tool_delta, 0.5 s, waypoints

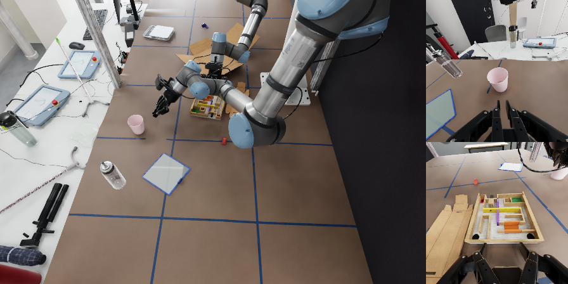R -8 1007 1050, -13 81 -58, -98 0 22, 79. L -298 935 827, -67 66 -33, -27 19 94, 18. Camera 1020, 0 82 57, 100 1 0

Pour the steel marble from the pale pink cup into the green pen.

R500500500500500500501 L550506544527509450499
